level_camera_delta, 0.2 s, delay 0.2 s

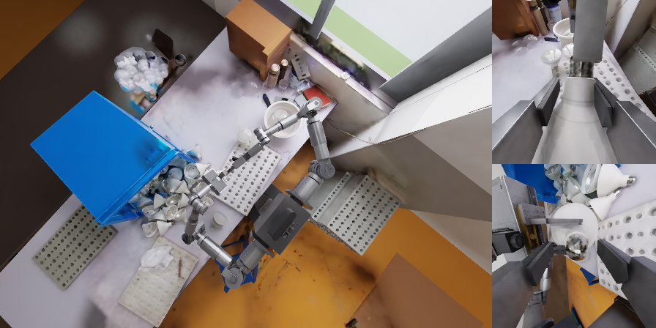R -102 1199 100, -71 49 -50, 33 86 38, 49. L -129 1212 86, 56 59 58, 67 8 -74, 32. Camera 1511, 0 99 11, 100 0 0

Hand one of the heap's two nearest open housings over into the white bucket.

R494505495500500500451 L499500499500500500468
